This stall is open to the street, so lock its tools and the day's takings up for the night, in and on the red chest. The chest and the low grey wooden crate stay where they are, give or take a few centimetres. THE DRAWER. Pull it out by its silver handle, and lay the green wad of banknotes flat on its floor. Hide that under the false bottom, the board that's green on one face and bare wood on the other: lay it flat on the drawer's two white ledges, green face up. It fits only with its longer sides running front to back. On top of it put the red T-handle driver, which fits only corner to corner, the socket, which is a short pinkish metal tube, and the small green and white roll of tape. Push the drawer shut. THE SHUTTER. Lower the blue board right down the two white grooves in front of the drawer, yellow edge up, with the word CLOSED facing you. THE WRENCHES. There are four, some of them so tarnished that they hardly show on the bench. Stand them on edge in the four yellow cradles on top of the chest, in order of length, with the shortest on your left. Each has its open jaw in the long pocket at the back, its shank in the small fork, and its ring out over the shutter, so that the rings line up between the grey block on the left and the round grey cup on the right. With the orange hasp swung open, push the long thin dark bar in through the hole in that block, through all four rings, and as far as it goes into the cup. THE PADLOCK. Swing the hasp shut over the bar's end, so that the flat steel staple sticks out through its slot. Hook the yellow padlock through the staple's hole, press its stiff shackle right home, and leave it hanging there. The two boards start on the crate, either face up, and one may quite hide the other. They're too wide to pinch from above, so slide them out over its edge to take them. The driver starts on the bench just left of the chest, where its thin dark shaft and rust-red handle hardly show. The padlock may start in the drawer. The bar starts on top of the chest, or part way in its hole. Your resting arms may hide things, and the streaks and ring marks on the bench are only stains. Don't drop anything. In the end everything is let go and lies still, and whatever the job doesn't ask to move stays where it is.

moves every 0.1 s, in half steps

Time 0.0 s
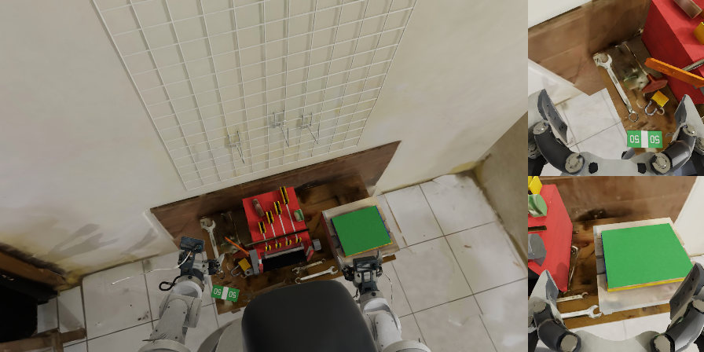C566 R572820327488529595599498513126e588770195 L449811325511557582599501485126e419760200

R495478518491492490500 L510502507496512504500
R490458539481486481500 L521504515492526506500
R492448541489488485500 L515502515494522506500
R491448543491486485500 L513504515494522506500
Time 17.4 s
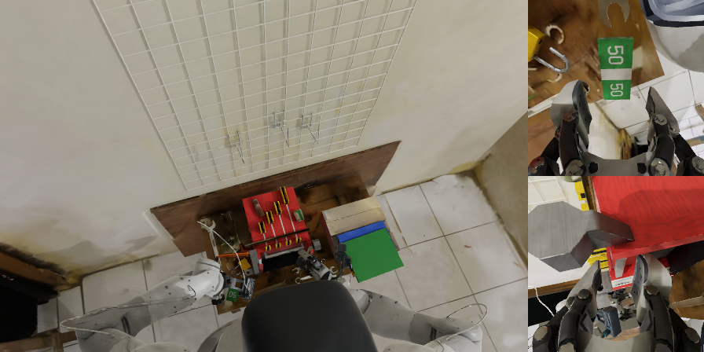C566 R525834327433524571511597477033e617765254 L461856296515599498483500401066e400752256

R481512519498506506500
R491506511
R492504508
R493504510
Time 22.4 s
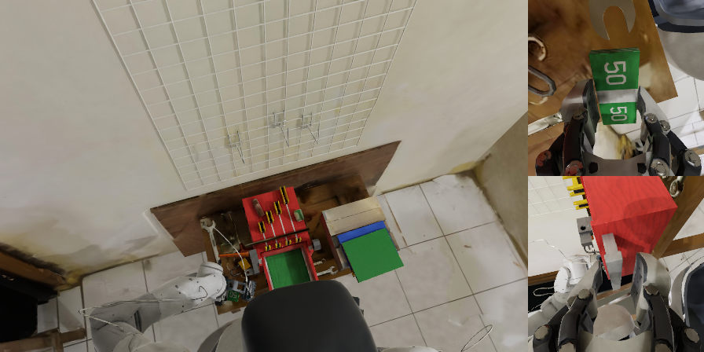C566 R533838286435524572508597475032e624762234 L461868296515599497483500401044e405755260

hold
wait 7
R527494490 L502478496
R557488479504504502500 L504458492500502498490
R555492479 L506460496
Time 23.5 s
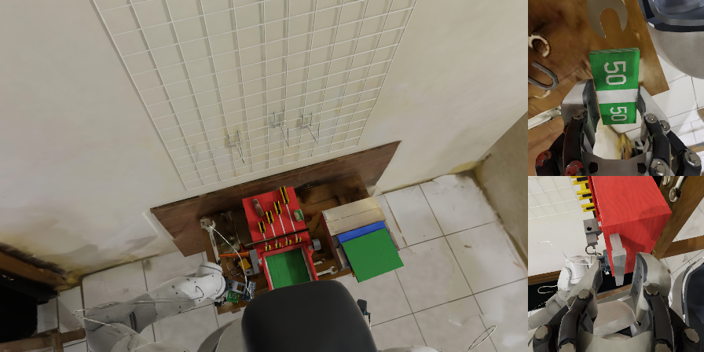C566 R540836284436521574506597477032e626759234 L462863294515599497483500402044e402753259

R552502497502506502500 L515456485502504496490
R561502520506510504500 L525444476502506494490
R568506526506512500500 L528440470502508492490
R568506524506510498496e507490486 L529438476504506494490
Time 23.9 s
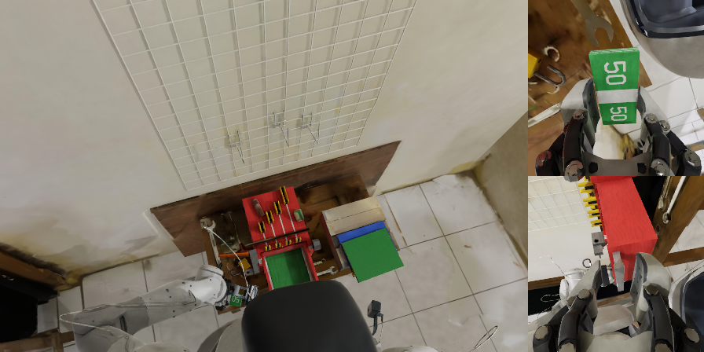C566 R551836287440517578502598480032e627757232 L465853290519598497479501402044e398749257

R568504524504510498500e507490480 L529434480504504494490
R572504526504512498500 L533432482504504494490
R570504526504512496500 L533434490504502496490
R576506526504516496500 L536432498504500494490
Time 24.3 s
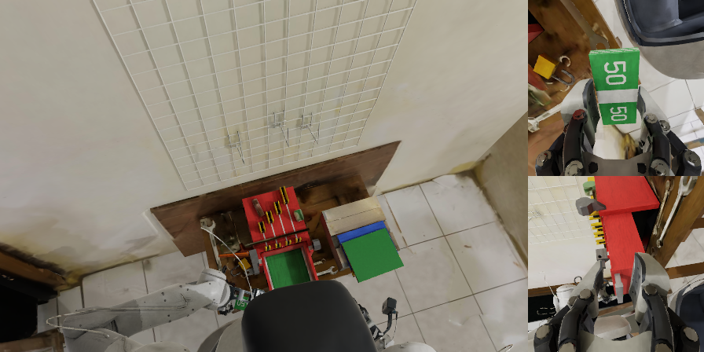C566 R564837292446516583503599483029e627756224 L472840286522598498477504403044e394746256

R570506526504514496500e482502439 L536432504506500494490
R572508526504514496500 L535434512508498498490
R574512528506512496500 L539434518508498498490
R570512528506512498500e463522458 L541434522508498496490
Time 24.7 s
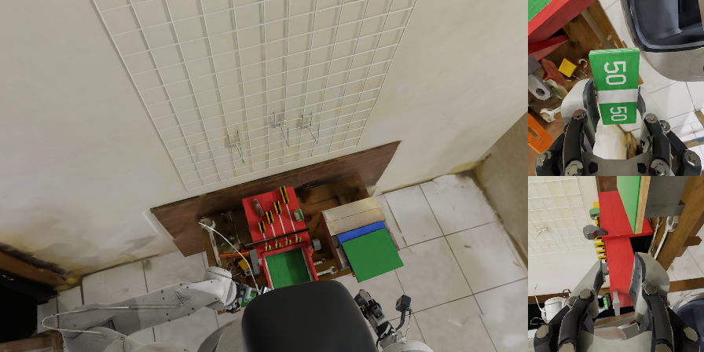C566 R577838297453513587503599486029e622758214 L478827288524597503479508402044e394745258

R572514530506514500500 L544440529508494496490
R570516532508512498500 L546444535508494498490
R568516532510512497500e437548482 L548446539508494498490
R570518536512512501500e418562495 L551454545508494498490
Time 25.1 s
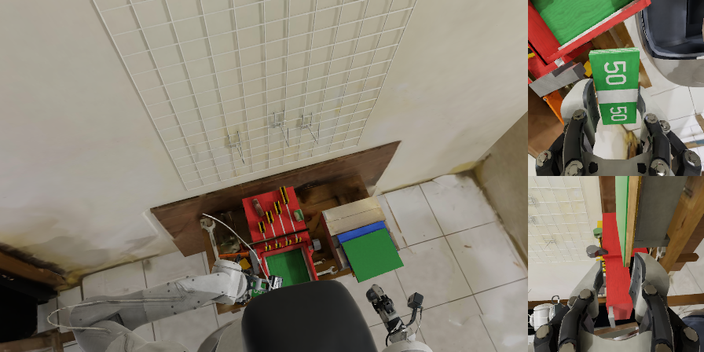C566 R587841302458509590503600491029e613765209 L485818293524597507484511402044e398747262

R572522536514514503500 L553462549508492500490
R574522540514514501500 L553468551506492500490
R548512529508510500500 L557484551506496498490
R525500517504508500500e467520516 L557498553506496498490e549504551
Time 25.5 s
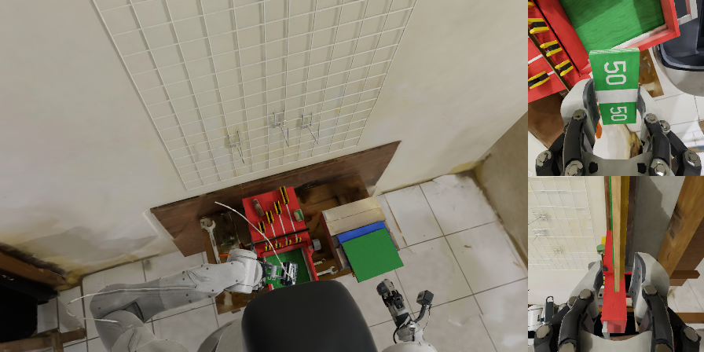C566 R599845307463502593501600499029e598777215 L497812304525596513489516402044e408751271

R504498504e474512502 L555506547504496500490e549498553
R504498504 L554522537504502500490
R504496506 L558538527502506498490
L553544519
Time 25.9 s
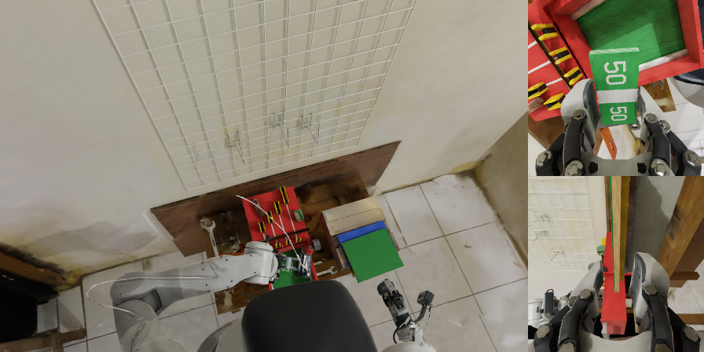C566 R599845307464501593501600499029e595778215 L508818311526596514488518402044e418753278

Re482508503 L551550511500508498490
Re478510503 L548556503498512496490e541510514
R504496506 L542560496496512496490e539510510
R504496506 L530564498494510504490
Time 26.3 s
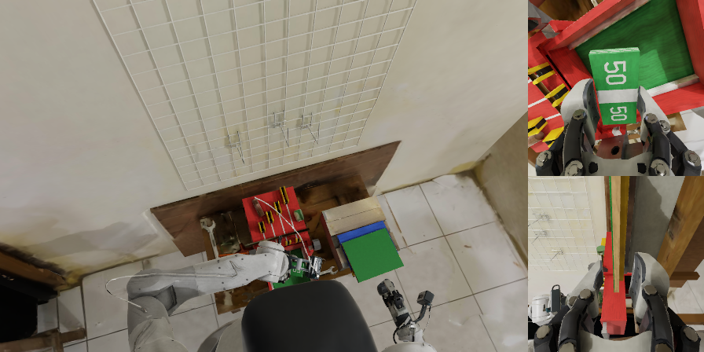C566 R599845307465502593501600499029e593779215 L516827312529595512482517403044e425755280

L522568495491508511490
L516556495490506509490
Re480508505 L508546498491504511490
Re476510505 L502542500489504513490
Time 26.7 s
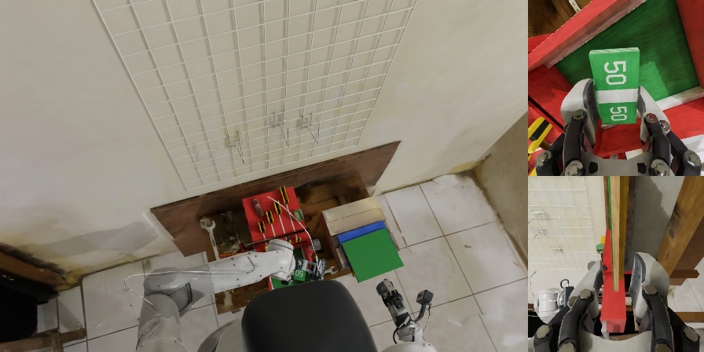C566 R599845307463502593501600499029e591780216 L519839311524597504477509403044e434757281

R506496504 L502536500491502513490
R504498502 L500530504493500510490
L500520500494502506490
L502516502
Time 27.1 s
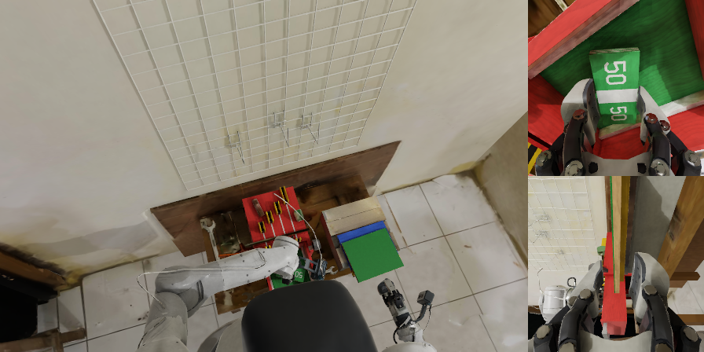C566 R599845307465501594501600499029e589780216 L519845311517599498476502403044e441758283

Re484506505 L502514500
Re482506507 L502514498498500502490
R506496504 L502514498
R504498502 L506514498
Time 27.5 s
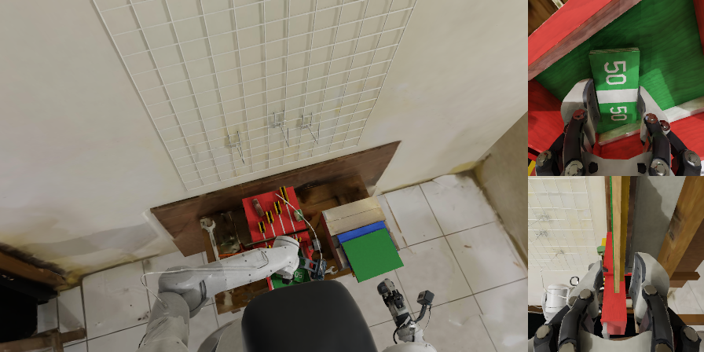C566 R599845307465501593501600499029e587781217 L519847311516599497476501403044e443758283

L504514498
L502508496498502502514
L502504498498502502513
L504500498500502500510
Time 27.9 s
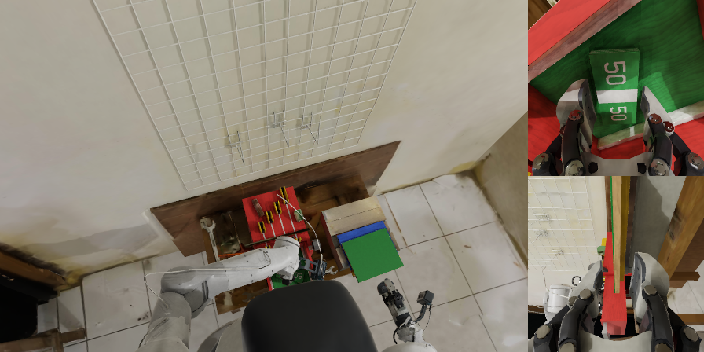C566 R599845308464501593501600499029e587781217 L519849311515599496476500403054e444758282

hold
hold
hold
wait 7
R495500514 L502470502508498492500
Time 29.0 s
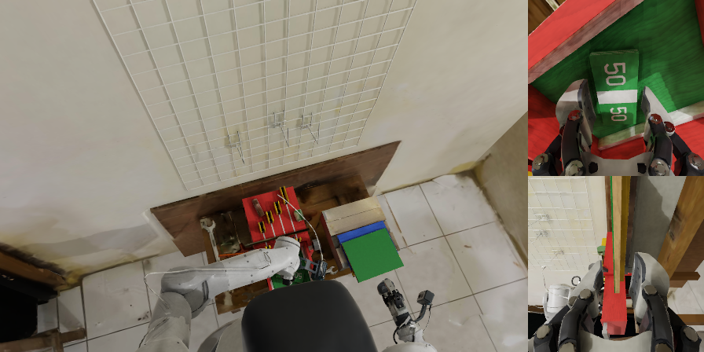C566 R599845308464501593501600499029e587781217 L519848311516599497475501403055e443758282

R490500531 L502440502513496485500
R488496533 L500436502513498485500
R490496529 L496436498513496483500
R490498527 L490430499513494479500
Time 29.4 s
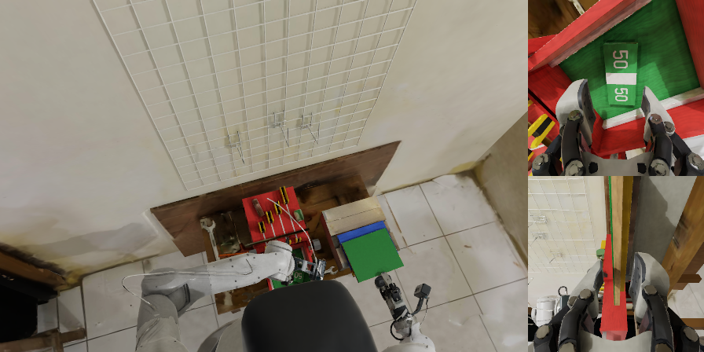C566 R597845314464502593501600499029e586782219 L519836311527596507479513403055e431757280

R491500525e483508521 L488438497509494481500
R495500512500500502472e483508515 L474448494503490482500
R504496506502502502472 L455452489501488478500
R504500500500502500484 L443456487499486478500
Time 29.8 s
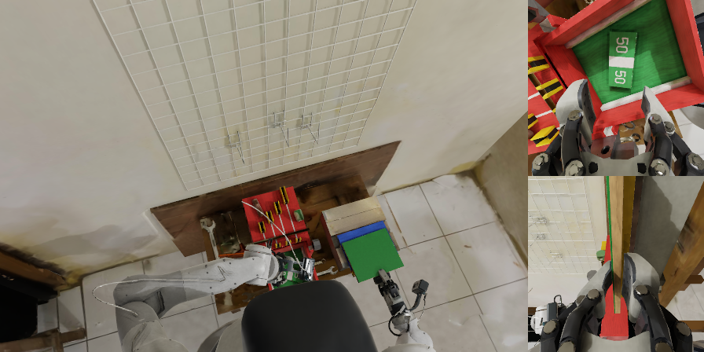C566 R596845316464501593501600499009e584783222 L513825309540591512488518402055e416754274

R502500500500502500492 L441462485499484478478e414482439
R502500500500500500492 L439466484498482474478e414476431
R502500500500500500492 L447476487499486478485
L441484487499486480500
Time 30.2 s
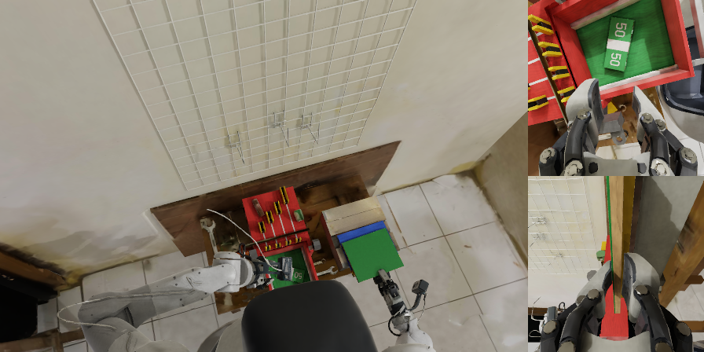C566 R596845316464501593501600499009e584783222 L502819306554583516501518402033e400749263

L437484486498482474500
Re490504505 L441494487497486482500
Re488504505 L441498485497486482500
L439494486498482474500
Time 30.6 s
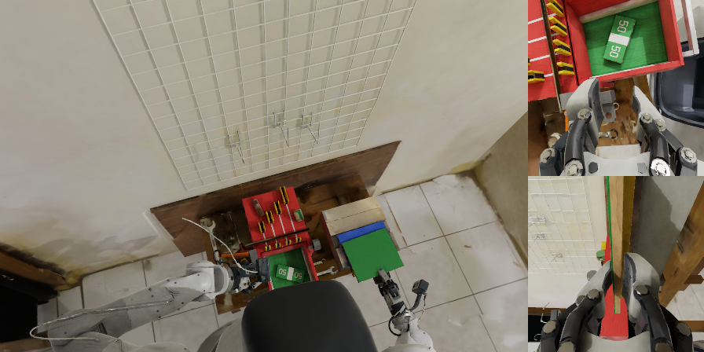C566 R596845316464501593501600499009e583783222 L492816303566572521514516402033e389740252

L441504487497486484500
L441506487497486482500
L435500488498482474500
L435512488497486486500
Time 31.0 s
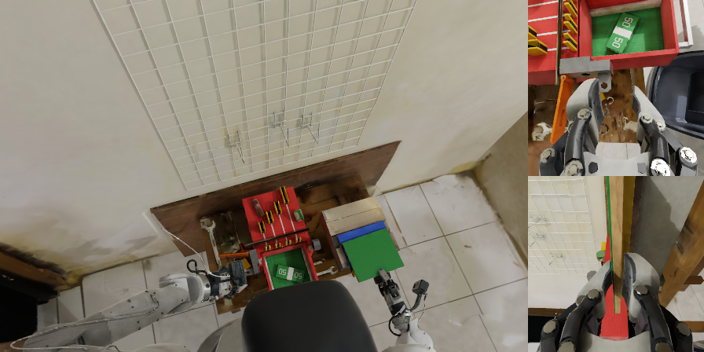C566 R596845316464501593501600499009e583783223 L480816300574561527526511404033e383732244

L443508487497486484500
L447500489499484478500
L439510488497486484500
L463508492498492492500
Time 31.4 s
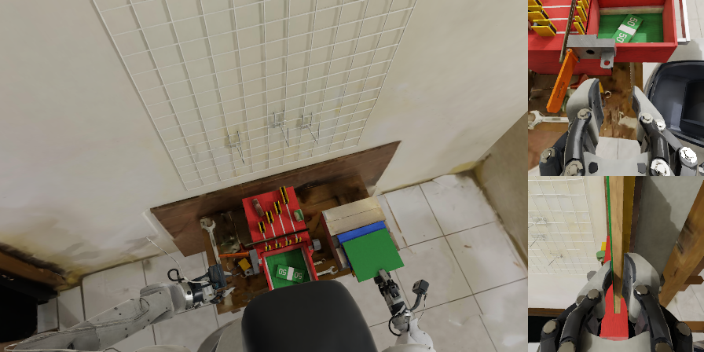C566 R596845316464501593501600499009e583783223 L471816298579551533535506407033e381727240

L472504496498494494500
L472498496497492490500
L468502494498492492500
L474504494500494494500
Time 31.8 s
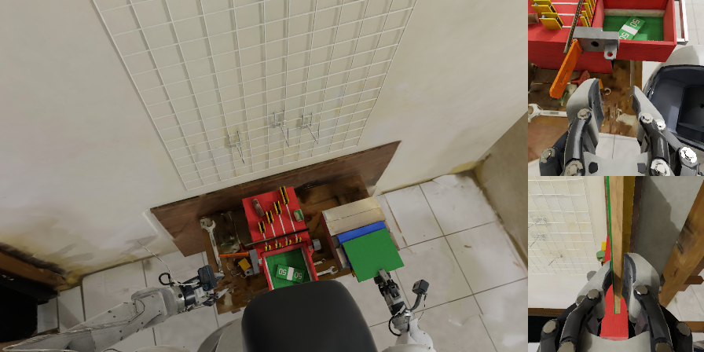C566 R596845316464501593501600499009e583783223 L467815297581546536539503408033e380725239

L480502497500494494500
L480502497498494496500
L482502497498496496500
L482502497500496496500
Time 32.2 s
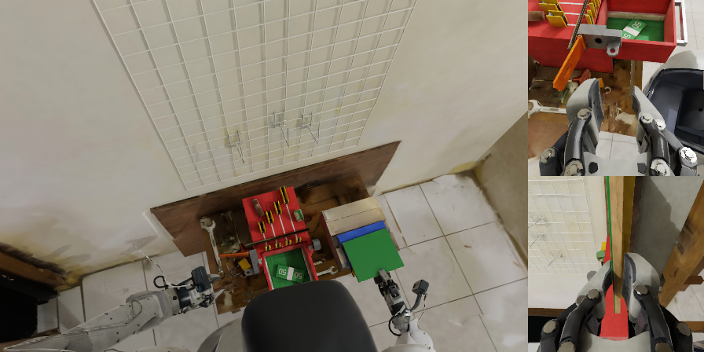C566 R596845316464501593501600499009e583783223 L464814297582543538542501409033e380724238

L482502497500496496500
L488504499
L492504500
L496502500
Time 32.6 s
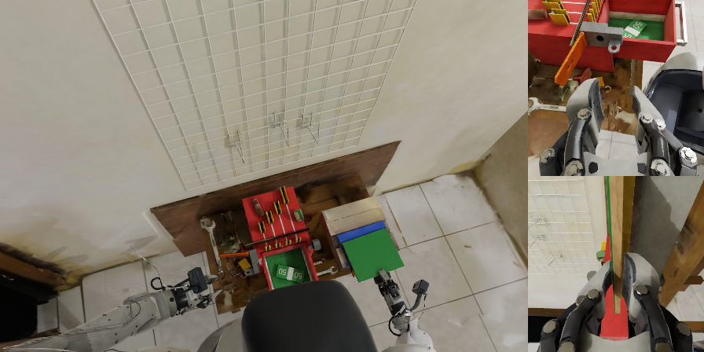C566 R596845316464501593501600499009e583783221 L462815296582541539543500410033e380723238

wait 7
R502474494490500497492
R503448488480500493492
R495436482483490491492
R487438487490480493492
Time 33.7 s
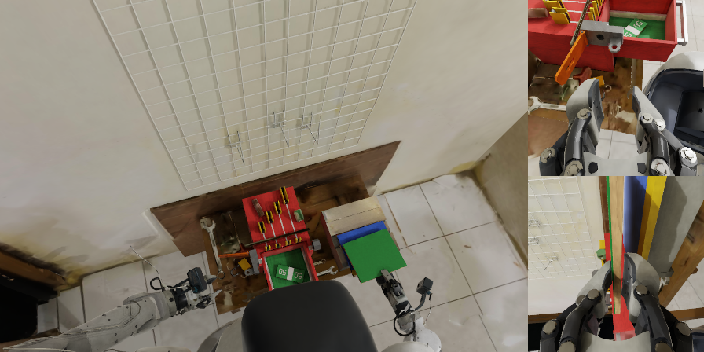C566 R596837314461513591504599487009e581780209 L462815296582542539543500410033e380723238

R475446491496470494492
R469452492500462496492
R465454490498460496492
R465452490498460496492
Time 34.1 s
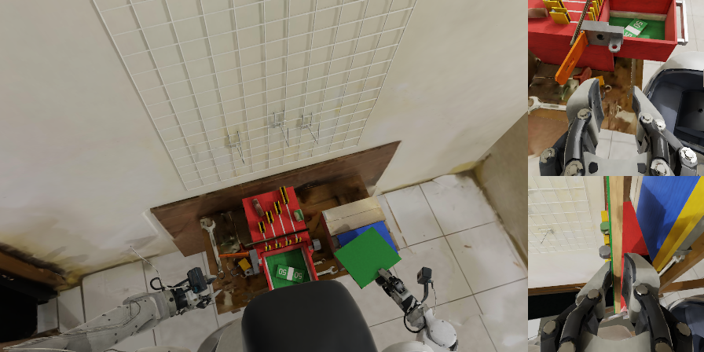C566 R590827312439517578509599486009e589777207 L462815296582542539543500410033e380723238

R459448486498460496492
R457450485498460496492
R453448481500460494492e572466498
R451448479500460494492e580460499
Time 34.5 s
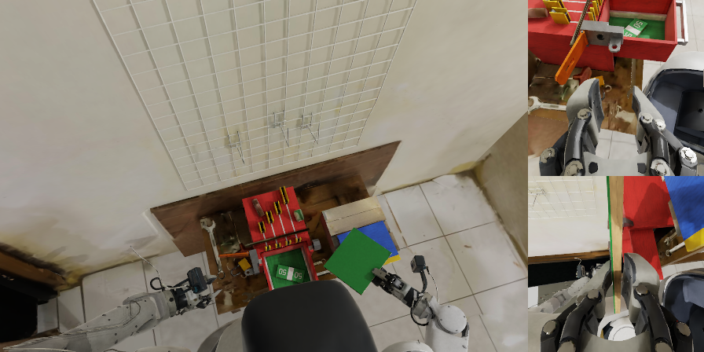C566 R581816310421519558516598489009e600773208 L462815296582542539543500410033e380723238

R442456473496458492492
R436458474496458492492
R435460478498460492492e563464522
R433464482500460492492e570460532
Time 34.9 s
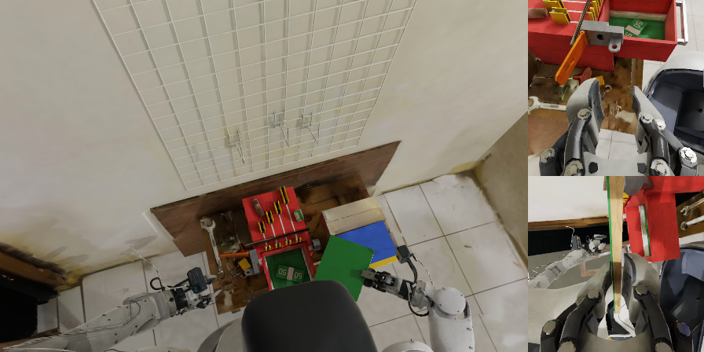C566 R569808305409525534524597492009e611767211 L462815296582542539543500410033e380723238

R455482485498474494492
R451488491500476494492
R438490494500468492492e539484554
R450486497500474496492e541478550
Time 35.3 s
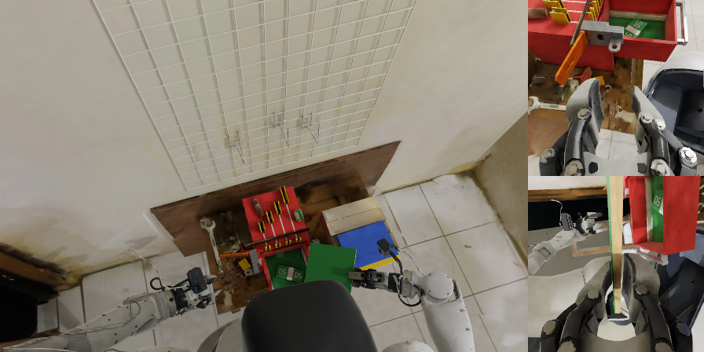C566 R558806304406529516529596496009e619763219 L462815296582542539543500410033e380723238

R452500503500476496492
R436512506500470494492
R444506509500474496492e510504568
R449510517500476498492e502506574
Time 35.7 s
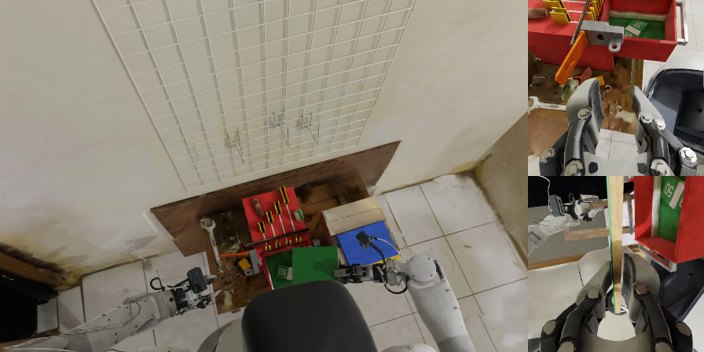C566 R548808305405532499532595501009e620765231 L462815296582542539543500410033e380723238

R449526517500474494492
R443522519500474496492
R451516521500480500492
R465516522500484500492e488500565
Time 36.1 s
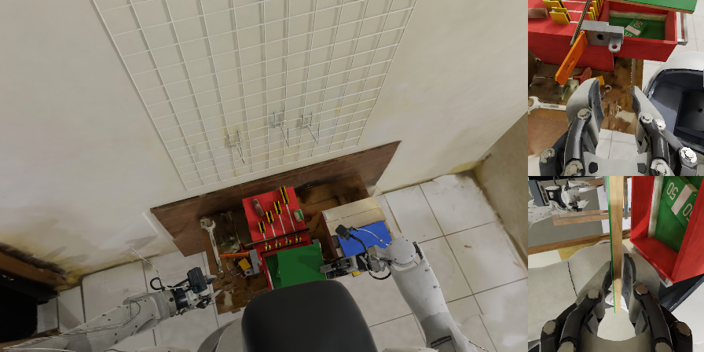C566 R538812308408534483534594506009e615769244 L462815296582542539543500410033e380723238

R473516518500488500492e499490558
R483516511500490498492
R485512509500492500492
R486508507500492500492
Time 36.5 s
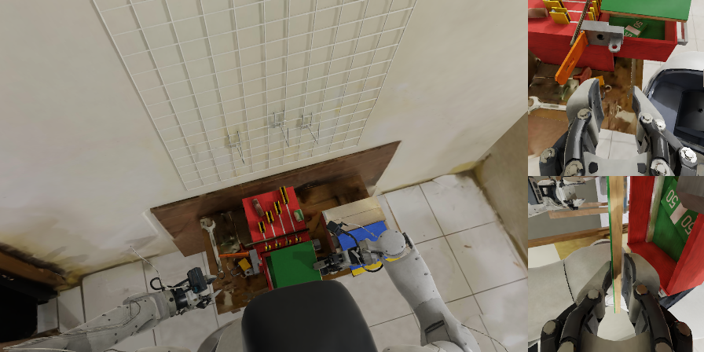C566 R534815311409535477534594508009e613769253 L462815296582542539543500410033e380723238

R488508507e504486532
R488506507500496500492e510480533
R492510502500492498492
R490508505500494498492
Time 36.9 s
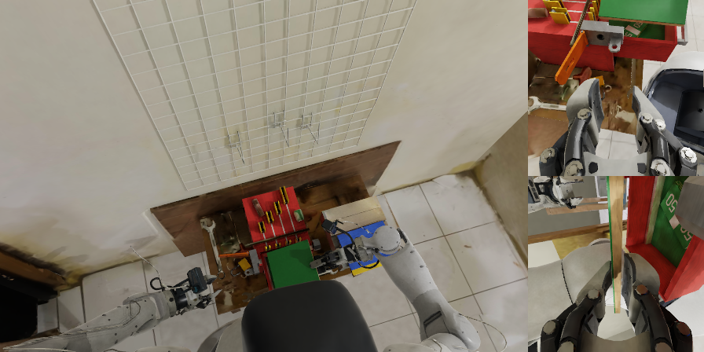C566 R532816312410535474534594509009e613767258 L462815296582542539543500410033e380723238

R492504504
Re505492510
Re506492506
R504502498
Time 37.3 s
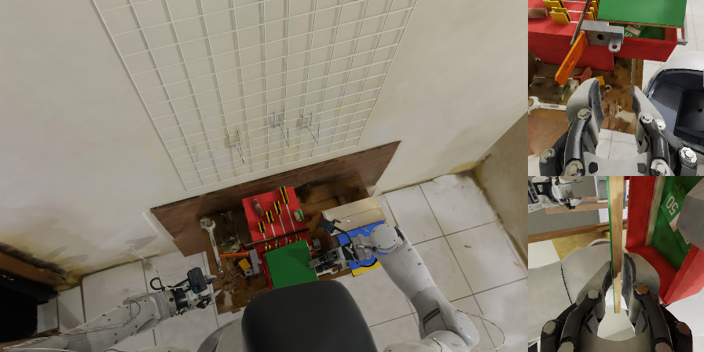C566 R531817312410535473534594510009e613766260 L462815296582542539543500410033e380723238

hold
hold
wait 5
R498514502496500498492
R496526504490498497492
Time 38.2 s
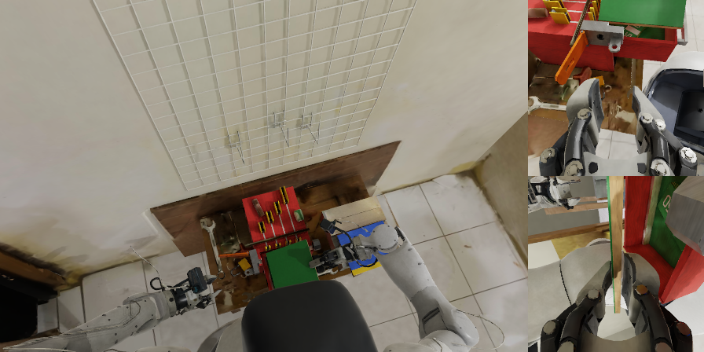C566 R531819312411535472535593508009e612766261 L462815296582542539543500410033e380723238

R492530506488498495492
R493526510490500495492e488494531
R495518510e496488528
R497512512
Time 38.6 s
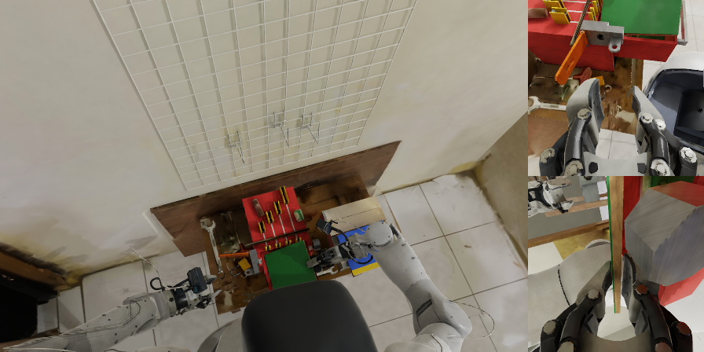C566 R530823314412536470537593502009e610766265 L462815296582542539543500410033e380723238

R496514506506500500492
R494516498514500499492
R494522492514500495492e514490499
R492520492512500491492e516486501
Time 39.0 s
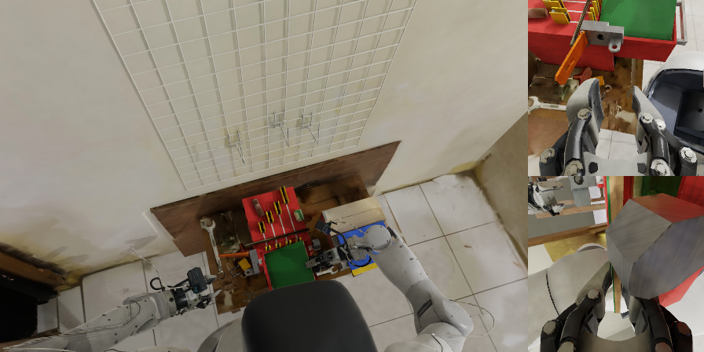C566 R529827314412540473539591510009e611766265 L462815296582542539543500410033e380723238

R490520493509498485492
R486518495507498484492
R490508497503498490514
R494500500502498498508
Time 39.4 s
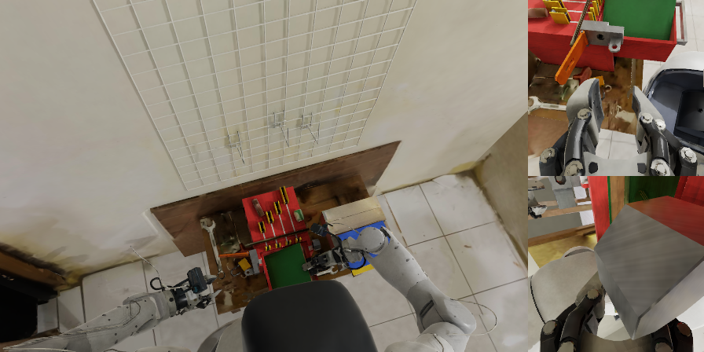C566 R527830313416548474546588513014e612764265 L462815296582542539543500410033e380723238

R500498502502500500505
hold
hold
hold
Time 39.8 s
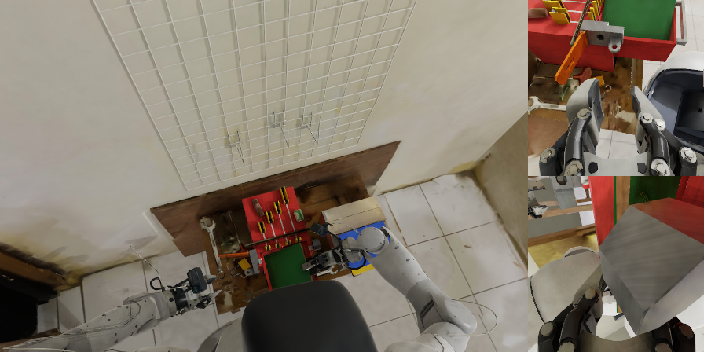C566 R527830313416548474546588514017e612764265 L462815296582542539543500410033e380723238

R506502502
R512502503
R518504505
R520502507
